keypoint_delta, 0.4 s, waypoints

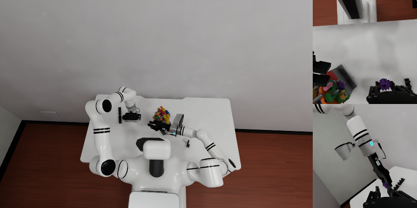R -56 1081 481, -93 18 31, 36 46 81, 23. L -162 1152 541, 4 100 -2, -100 4 6, 32. Camera 1373, -1 87 50, 100 2 0

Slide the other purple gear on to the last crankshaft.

R500500500498498497502502504 L533436492552496468486494463
